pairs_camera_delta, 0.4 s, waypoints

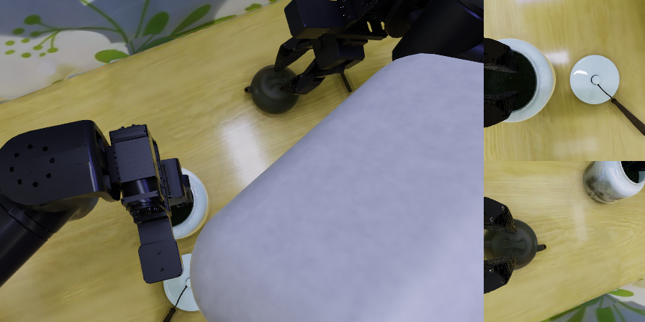R 70 -145 834, -52 26 82, -23 -96 16, 30. L -120 71 787, -1 27 96, -98 20 -7, 25. Camera 879, 0 -16 -99

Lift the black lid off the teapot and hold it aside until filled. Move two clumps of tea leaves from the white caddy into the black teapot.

R: position x=+0 y=+1 z=+1 rotation rx=+0.1 ry=+0.4 rz=-0.1 grip=-30 | L: position x=-1 y=+0 z=+0 rotation rx=+0.0 ry=+0.0 rz=-0.1 grip=-11
